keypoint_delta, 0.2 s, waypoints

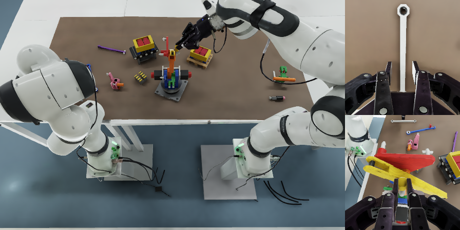R 18 646 632, -76 64 -8, -11 0 99, 15. L -591 944 571, 2 100 0, 99 -2 10, 36. Camera 982, -2 91 42, 100 2 0

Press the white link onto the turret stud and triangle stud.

R500500500498500515501500484 L500517502505500502496500502
